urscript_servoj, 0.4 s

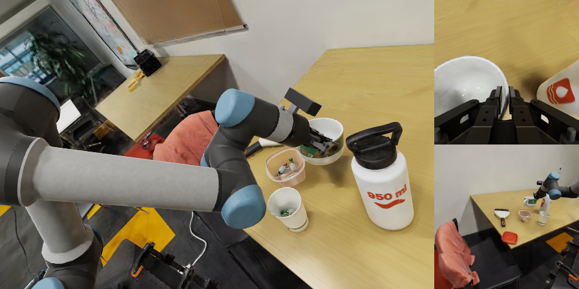R joints -225 -56 105 -171 -87 -5, 607 -398 166, 41 -34 -85, -63 -78 1, 10. Camera 199 -628 655, 45 69 -56, 47 -72 -51
servoj([-3.9235, -0.9714, 1.8326, -2.9868, -1.5263, -0.0938])
rq_move(225)

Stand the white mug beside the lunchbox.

servoj([-3.8674, -0.8418, 1.8728, -3.3037, -1.7629, 0.2612])
rq_move(255)
